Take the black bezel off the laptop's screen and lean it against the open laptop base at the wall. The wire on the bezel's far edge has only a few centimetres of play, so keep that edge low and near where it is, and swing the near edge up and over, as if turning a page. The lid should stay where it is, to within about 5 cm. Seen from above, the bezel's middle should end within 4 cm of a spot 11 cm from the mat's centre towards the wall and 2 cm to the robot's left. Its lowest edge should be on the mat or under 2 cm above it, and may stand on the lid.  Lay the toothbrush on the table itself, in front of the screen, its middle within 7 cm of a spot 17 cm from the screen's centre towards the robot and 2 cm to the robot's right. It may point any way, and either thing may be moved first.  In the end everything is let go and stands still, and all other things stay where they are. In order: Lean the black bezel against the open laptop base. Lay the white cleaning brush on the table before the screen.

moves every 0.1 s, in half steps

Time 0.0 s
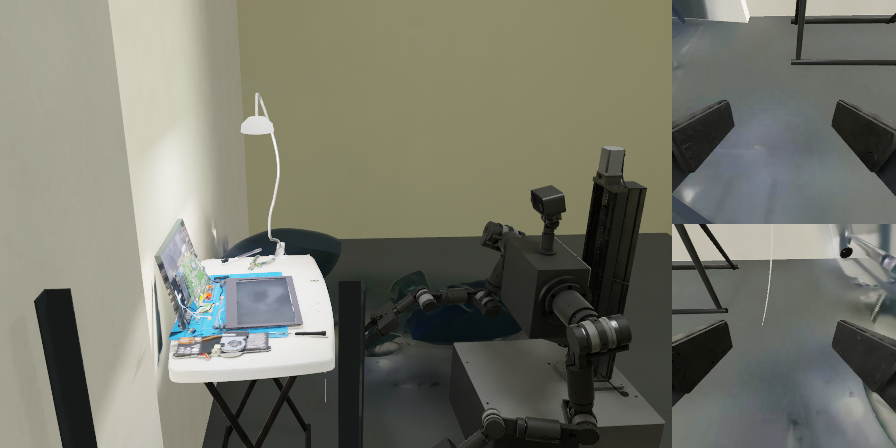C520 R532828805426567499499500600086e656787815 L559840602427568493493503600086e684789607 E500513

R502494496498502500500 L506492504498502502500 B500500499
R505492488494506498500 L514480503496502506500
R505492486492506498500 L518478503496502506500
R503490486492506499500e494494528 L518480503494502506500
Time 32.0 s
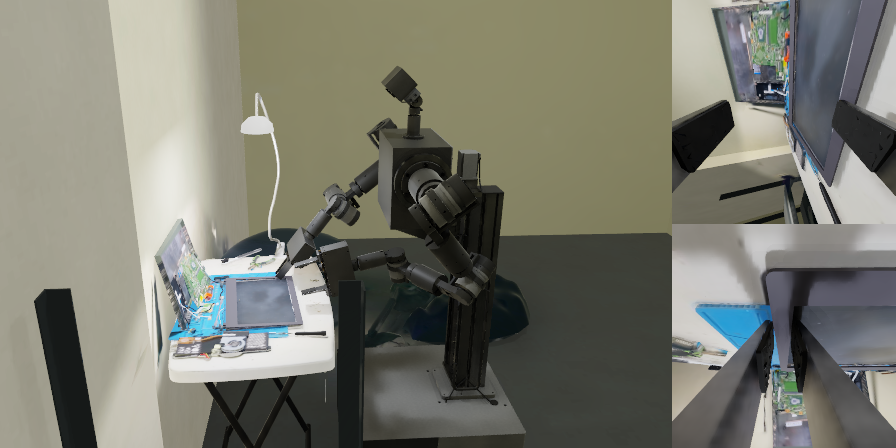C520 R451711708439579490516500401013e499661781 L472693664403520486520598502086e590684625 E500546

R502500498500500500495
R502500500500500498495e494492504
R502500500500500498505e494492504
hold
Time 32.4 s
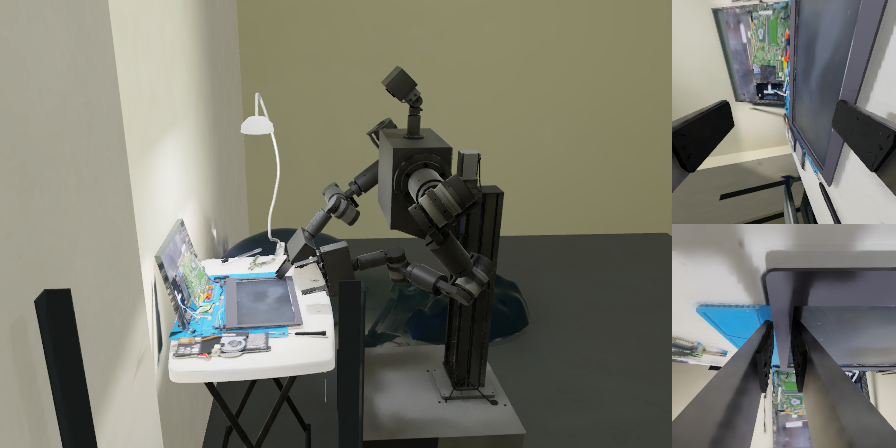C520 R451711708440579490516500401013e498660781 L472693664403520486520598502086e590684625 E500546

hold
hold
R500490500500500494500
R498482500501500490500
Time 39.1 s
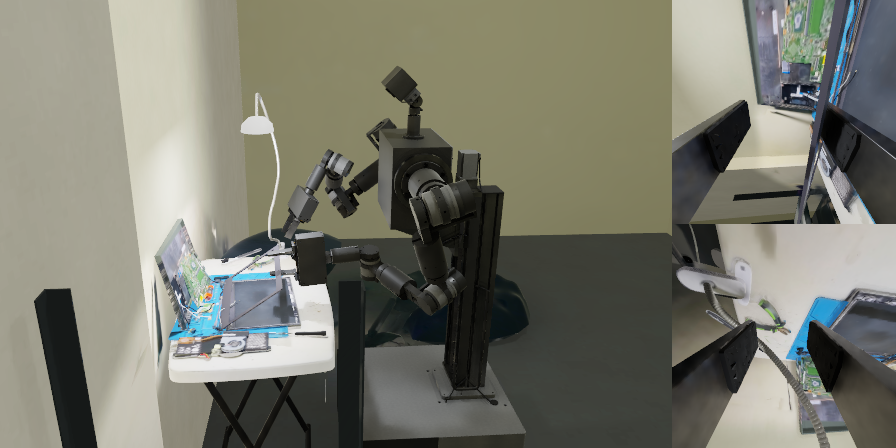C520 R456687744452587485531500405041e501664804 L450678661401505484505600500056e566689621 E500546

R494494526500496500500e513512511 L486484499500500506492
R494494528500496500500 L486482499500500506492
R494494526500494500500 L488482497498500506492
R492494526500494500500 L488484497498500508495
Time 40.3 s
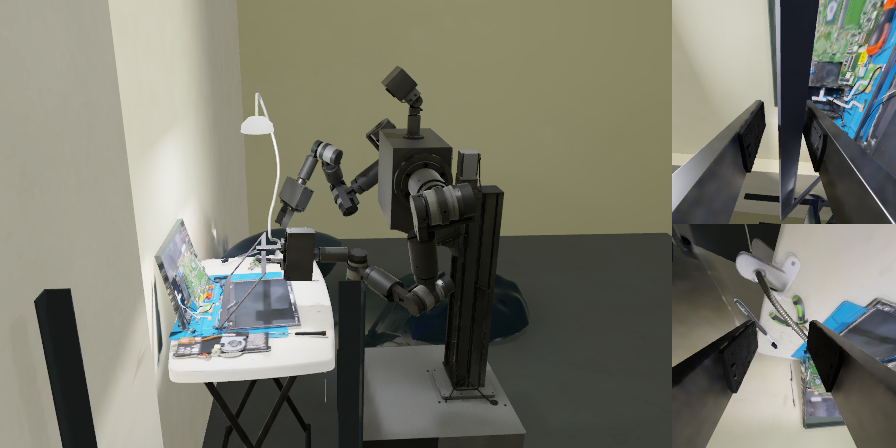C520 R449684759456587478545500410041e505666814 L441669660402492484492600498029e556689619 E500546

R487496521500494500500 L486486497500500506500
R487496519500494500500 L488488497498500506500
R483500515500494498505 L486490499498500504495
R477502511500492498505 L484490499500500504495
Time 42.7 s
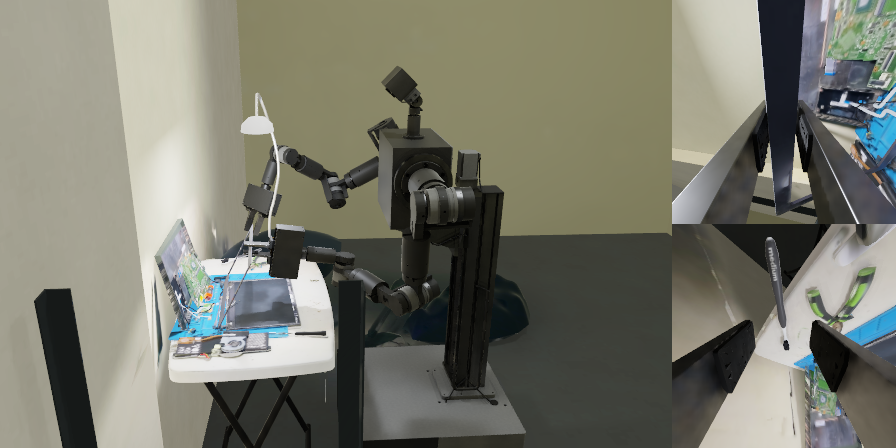C520 R421693764469591472567500426046e496658812 L432664659403483485483598496018e546688616 E500546

R479512491500496498500
R483510491502496498500
R485512489
R483514487500498498500e492496473
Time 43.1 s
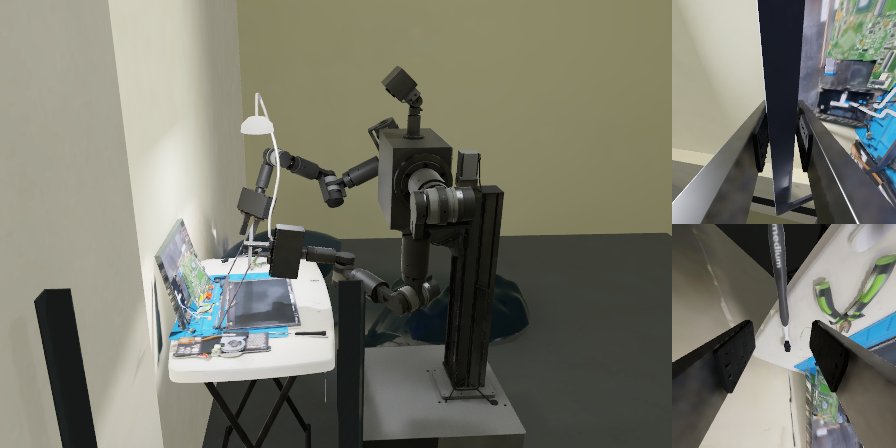C520 R417697762471592472569500428046e494656809 L432664659403483485483598496018e546688616 E500546

R481516487502496498500e492496471
R481514487
R483514487500496498500
R483514487
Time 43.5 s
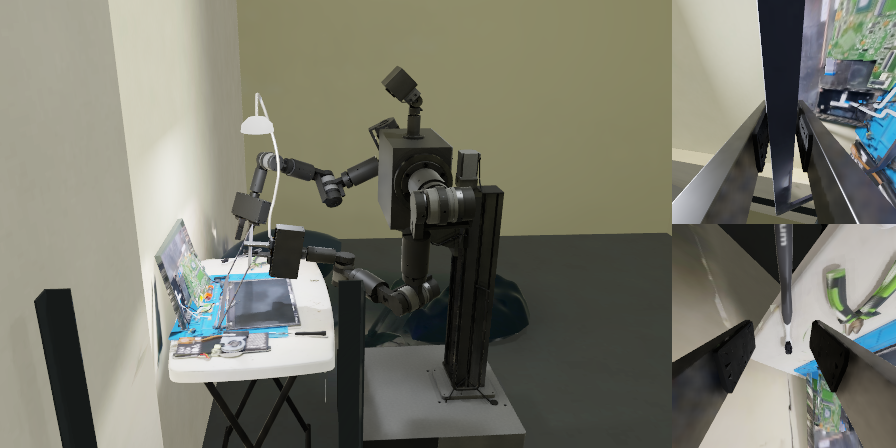C520 R413700759473592472571500429046e492654804 L432664658403483485483598496018e546688616 E500546

R481514487502498500500
R481514489502496498500
R490506493
hold
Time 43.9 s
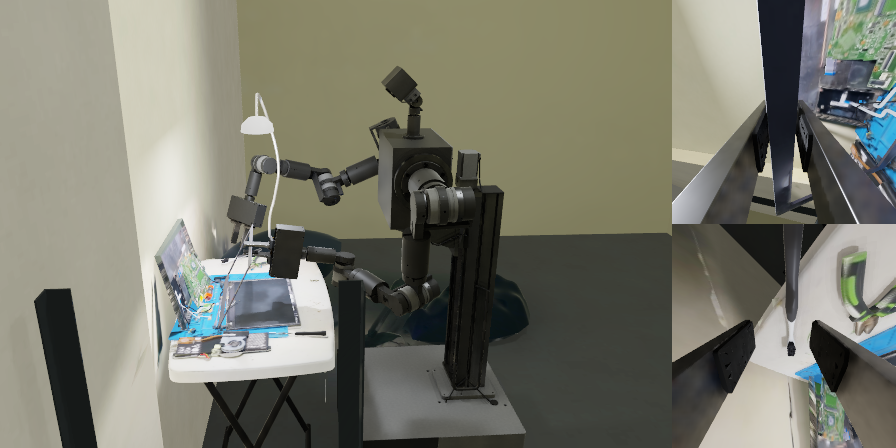C520 R410703758474593473572500431046e490651801 L432664658403483484483598496018e546688616 E500546

L490496499500502494500
L478492497503502490500
L474490496503502488500
Re503506490 L474490498503502488500
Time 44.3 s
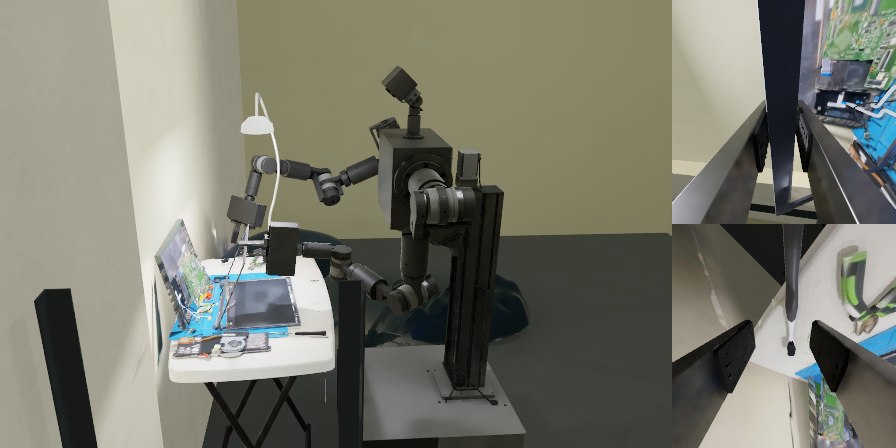C520 R410703758474593473572500431046e490651801 L428663658401490486491600497018e545687618 E500546

Re503506490 L478490499503502488500
L478492497503502488500
L474494496503502488500e466490496
L474492498503502488500e458486492
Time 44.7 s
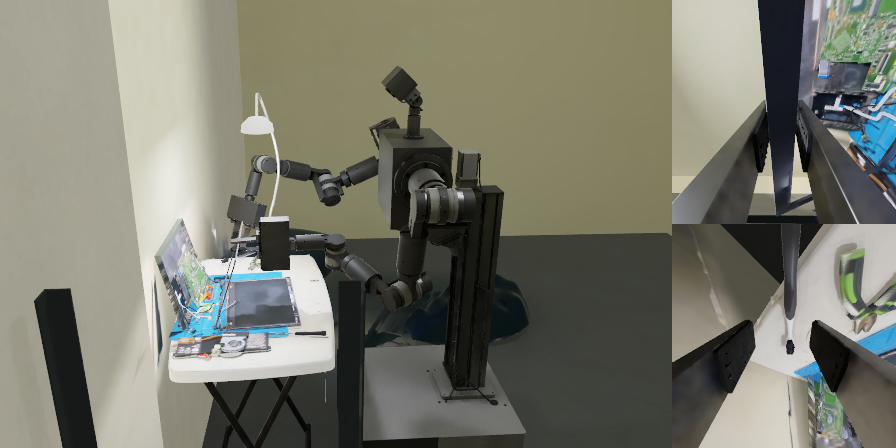C520 R410702757474593473572500431046e490652800 L423662657401500487500600498018e541685620 E500546

L474490498503502488500
L476492497503502490500
L476494497503502490500
L474496498501500486500e454480491
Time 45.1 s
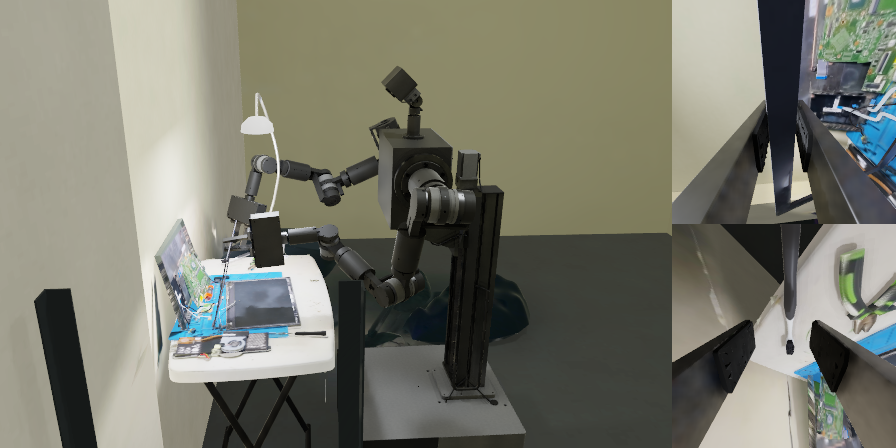C520 R410702757474593473572500431046e490652800 L417661657401509488509600500018e535683621 E500546

L474494498503502486500e447476485
L472492498501502488500
L476494499501502490500
L476496499503502490500e461478488
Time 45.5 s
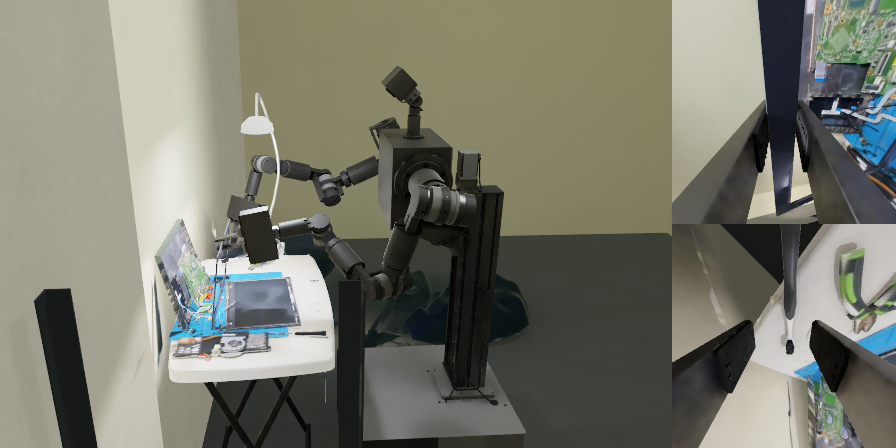C520 R410702757474593472572500431046e490652800 L412660656402518490518598500018e526679620 E500546

Re503506490 L474500500503502488500e451472483
Re503506490 L472496498501502488500
L472498498501502488500
L476498499503500488500
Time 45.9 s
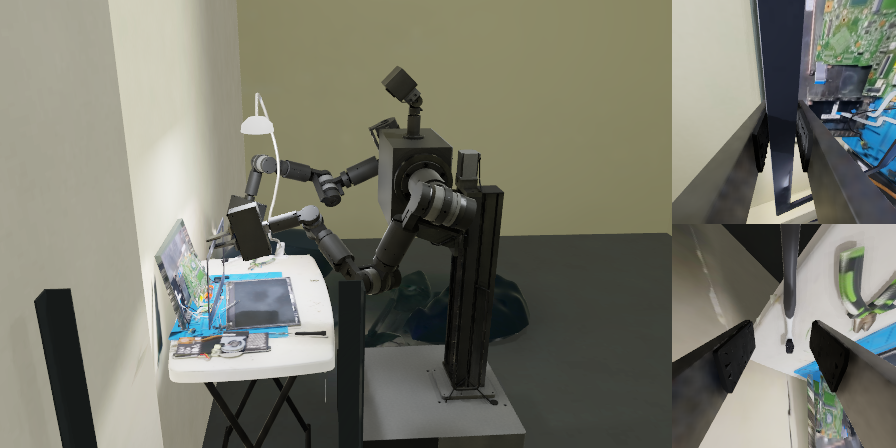C520 R410702757474593472572500431046e490653799 L406660656404527492527596501018e518673618 E500546

L478498501503500488500e455466481
L474500500501502488500e450460471
L472502496499502488500
L474502498501502488500
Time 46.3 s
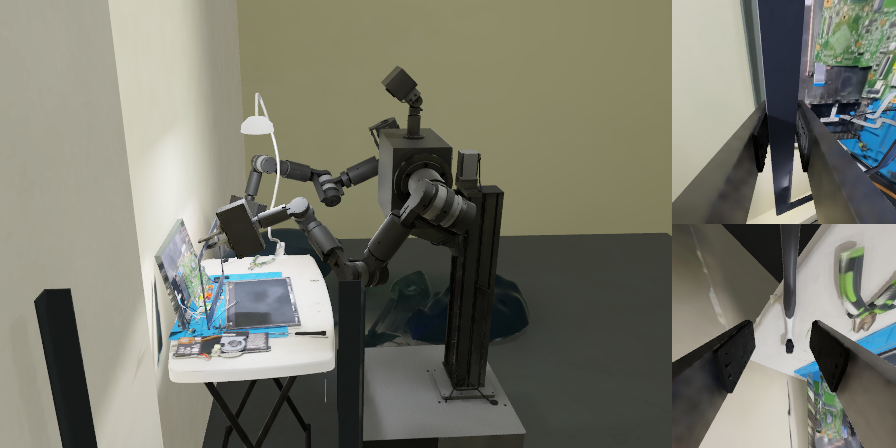C520 R410702757474593472572500431046e490653799 L401661656407536493536593501018e510666616 E500546

L478500499501502490500e467464486
L476500501501502490500e461458482
L474502498501500488500
L478502499501500488500
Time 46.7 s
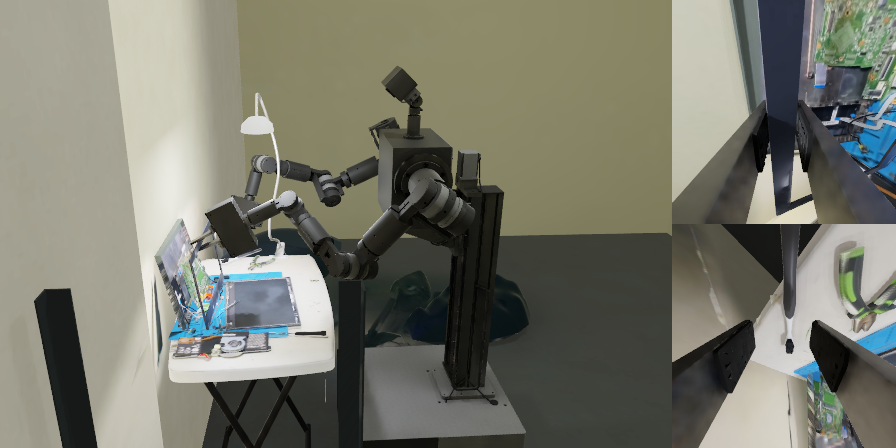C520 R410702757474593472572500431046e490653799 L395662656411544494544590502018e503659615 E500546

L480502501501502490500
L482502501500502492500e473462482
L486502501500500494500e473462478
L486500497500500494500
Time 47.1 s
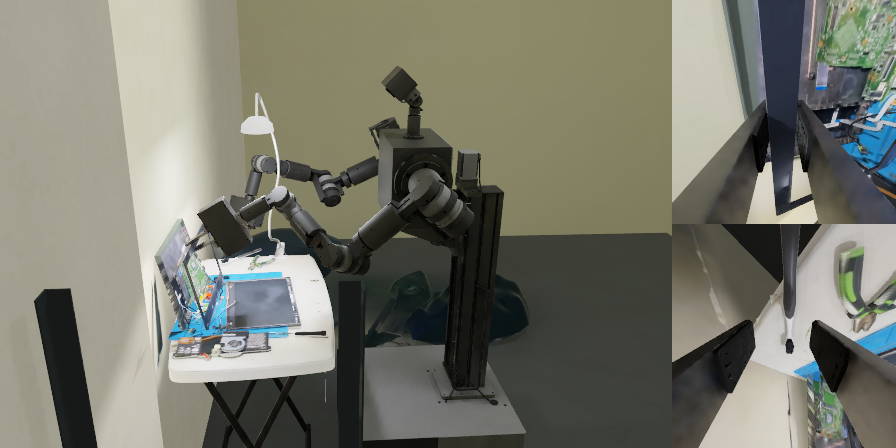C520 R410702757474593472572500431046e490653798 L392663656413550494550587502018e499652613 E500546

L486500499500502492500
Re503506490 L488502499500502494500
Re503506490 L488502499500500496500
L490502499500500494500e484470493
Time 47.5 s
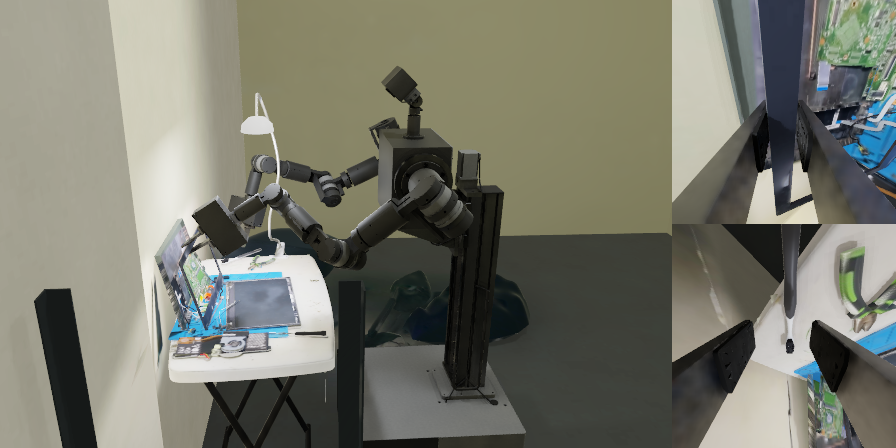C520 R410702757474593472572500431046e491653797 L389663656416554495554584502018e497648614 E500546

L492500502e483468489
L492500500500500496500
L492500500
L492500500500500496500
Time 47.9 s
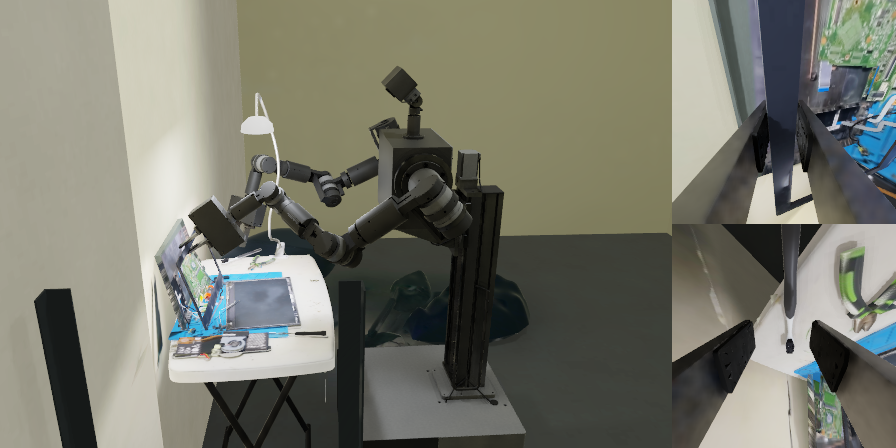C520 R410702757474593472572500431046e491653797 L388664655418557495556582502018e495644613 E500546

L496500500
L496500502
L496502502500500498500
L496500500e492480496
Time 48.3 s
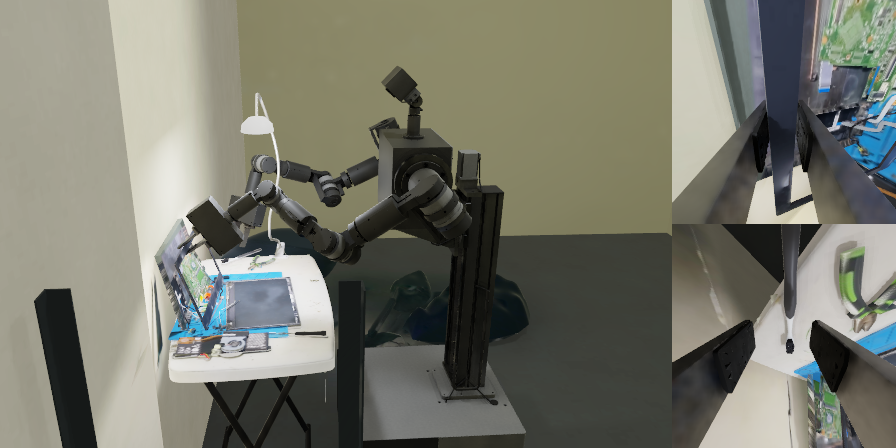C520 R410702757474593472572500431046e491653797 L387664656419558495558582502018e494642614 E500546

L494500500500500496500e490478493
L494500500
L494500500500502498500
L494502500500502496500
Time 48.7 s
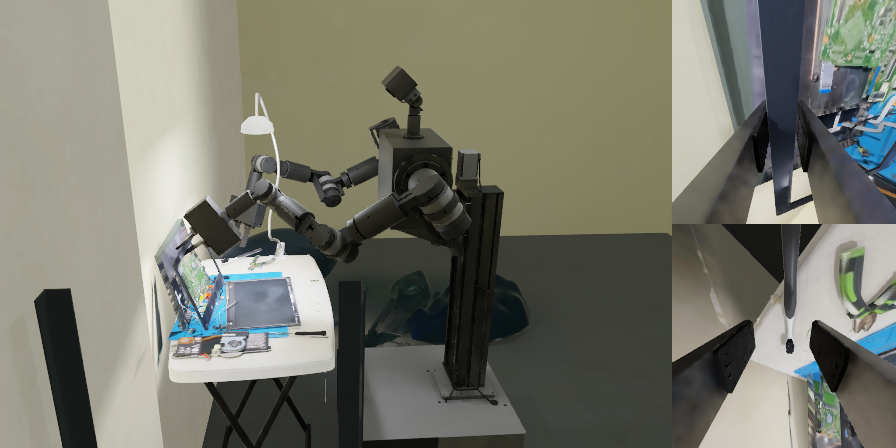C520 R410702757474593472572500431046e491653797 L385665655420560495560580502018e493639613 E500546

L496500500
L496500502498500498500
L494502502
hold
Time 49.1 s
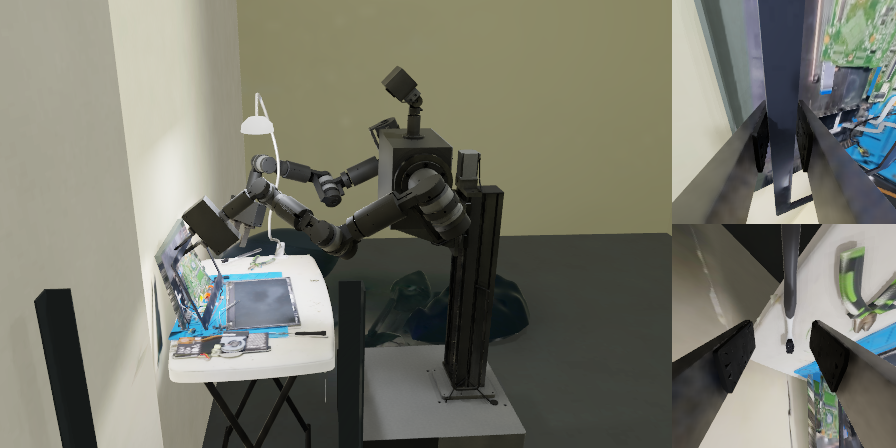C520 R410702757474593472572500431046e491653797 L384665656421561495561579502018e493637614 E500546

hold
hold
hold
L502496500500500498514
L504496500
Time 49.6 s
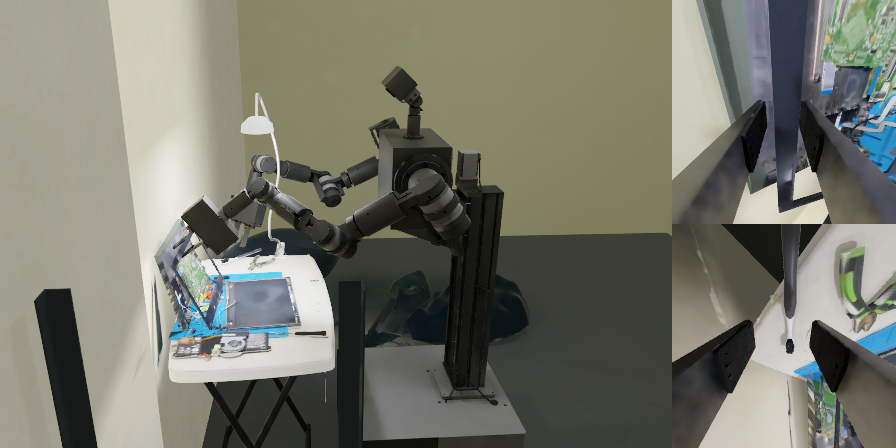C520 R410702757474593472572500431046e491653797 L384665655421562495562579502029e492637614 E500546

L504496500502500500496
L504496500502500500494
L506496500500500500505
L508494498500500500506
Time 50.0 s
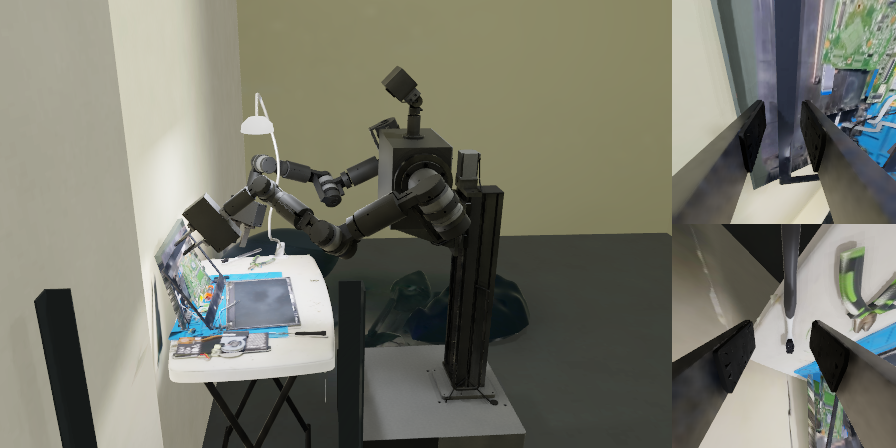C520 R410702757474593472572500431046e491653797 L385663656421561496561579502029e492637614 E500546

L514488501
L520484501
L520484501
L520484501500498500508
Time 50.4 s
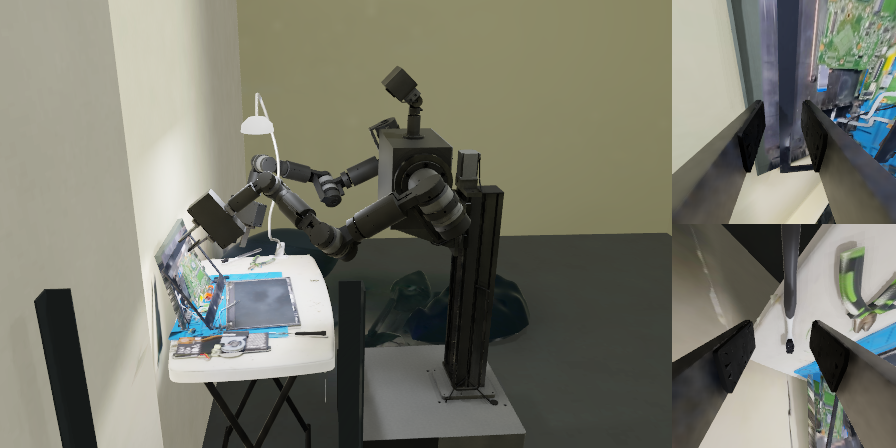C520 R410702757474593472572500431046e491653797 L389660656421561496561579502033e493638613 E500546

L522484501500500500508
L522482501e499496488
L522484499
L512490499
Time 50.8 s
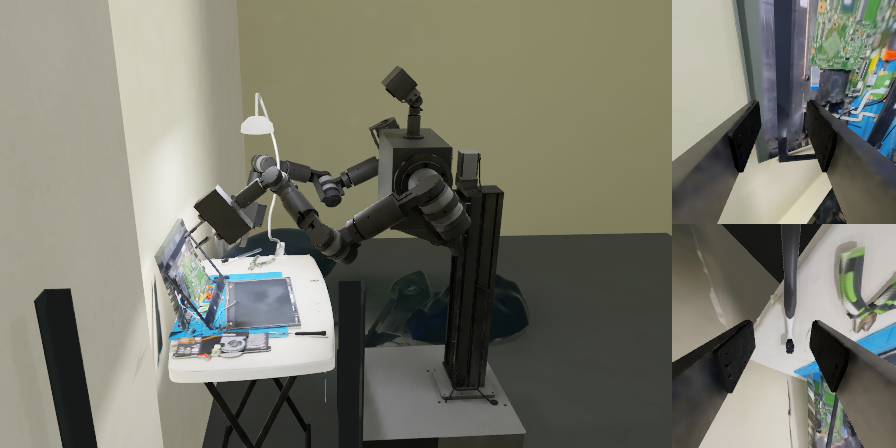C520 R410702757474593472572500431046e491653797 L394657657421562496562579502037e493639611 E500546

L512490501500498500505
L518484501500498500505
L520482501
L522482501
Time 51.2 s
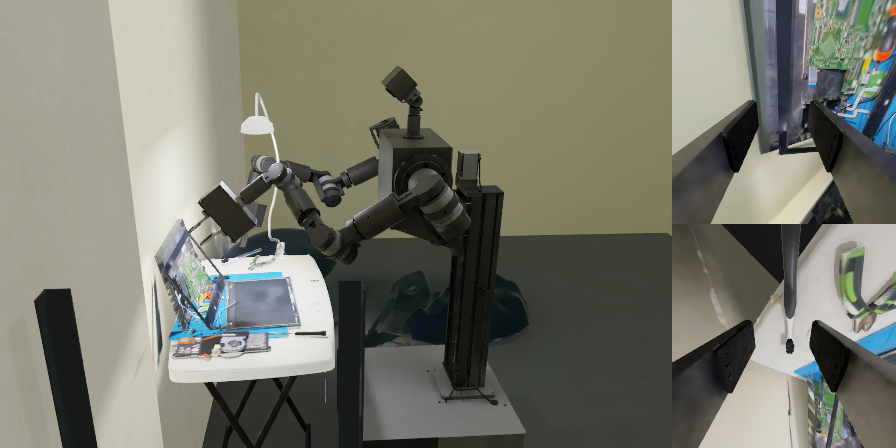C520 R410702757474593472572500431046e491653797 L398654657421562495562579502042e493639611 E500546

L522482501
L512490501
hold
hold
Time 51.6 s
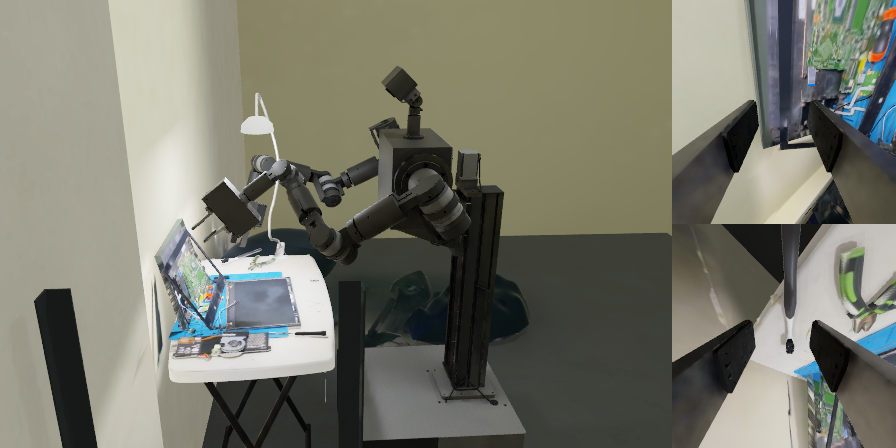C520 R410702757474593472572500431046e491653797 L400652657421561495561579502042e493639611 E500546

hold
R502512496502498498495
R504522492504498496495
R504524492506498496500
R502524494506496496500
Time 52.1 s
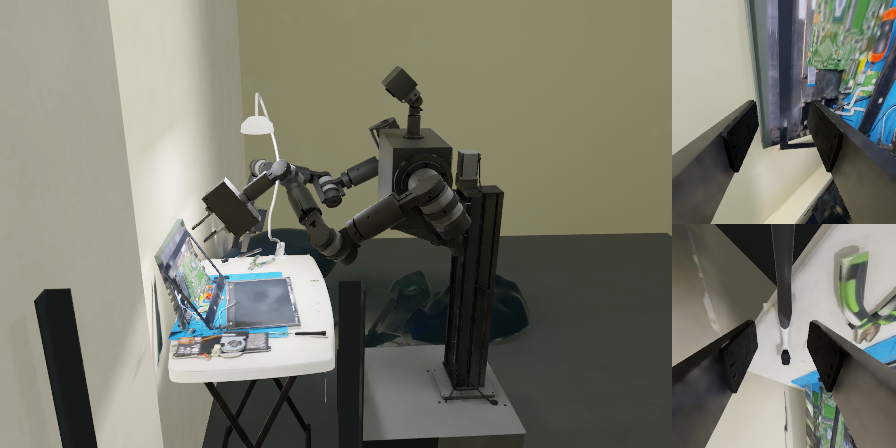C520 R411707756477594475573500432041e490653795 L400652657421561495561579502042e493639611 E500546

R502522494504496496495
R502522496502498498495
R502520496
R502510498
